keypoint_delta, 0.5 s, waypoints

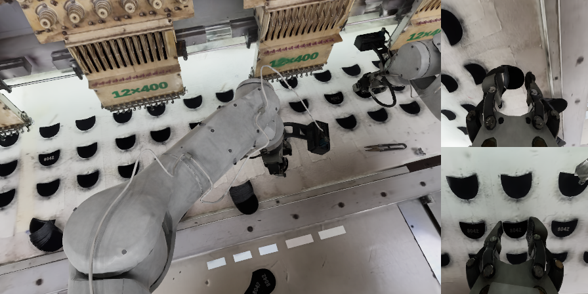R 416 686 560, -8 89 44, 97 -2 24, 50. L 149 675 307, 37 93 0, -7 3 -100, 42. Camera 697, 0 89 47, 100 0 0

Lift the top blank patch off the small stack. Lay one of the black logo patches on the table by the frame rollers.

R501497496507501501498500499 L500493500501500503501501494
